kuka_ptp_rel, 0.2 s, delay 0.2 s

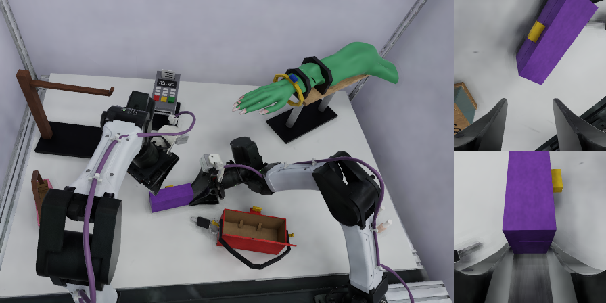R joints 36 130 73 21 -62 -31, 315 98 23, -20 94 -27, 98 21 -1, 36. L joints -11 96 78 -60 20 31, 303 210 119, 13 -35 -93, -72 -68 15, 51. Camera -118 200 859, 56 -21 -80, -11 -98 18

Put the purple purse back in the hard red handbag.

R: GRIP(0.0)
L: PTP_REL {A1 1.40, A2 -1.40, A3 -3.84, A4 2.11, A5 3.83, A6 8.41}
L: GRIP(52.1)
